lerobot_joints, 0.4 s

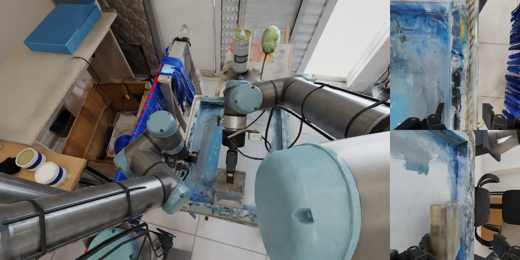R joints 112 -62 96 -76 -77 281, 295 43 82, -76 -6 -64, -64 -5 76, 87. L joints 58 -96 148 -145 -88 -37, 341 236 29, 7 1 -100, -8 100 0, 57. Camera 58 16 775, 49 24 -84, 25 -96 -13
{"right_j1.pos": 111.5, "right_j2.pos": -62.0, "right_j3.pos": 96.4, "right_j4.pos": -75.9, "right_j5.pos": -77.3, "right_j6.pos": 281.4, "right_grip.pos": 100, "left_j1.pos": 57.7, "left_j2.pos": -96.0, "left_j3.pos": 148.0, "left_j4.pos": -145.1, "left_j5.pos": -87.5, "left_j6.pos": -36.5, "left_grip.pos": 65}

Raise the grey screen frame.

{"right_j1.pos": 111.6, "right_j2.pos": -62.2, "right_j3.pos": 96.2, "right_j4.pos": -75.3, "right_j5.pos": -77.0, "right_j6.pos": 281.6, "right_grip.pos": 41, "left_j1.pos": 57.7, "left_j2.pos": -96.0, "left_j3.pos": 148.0, "left_j4.pos": -145.1, "left_j5.pos": -87.5, "left_j6.pos": -36.5, "left_grip.pos": 64}
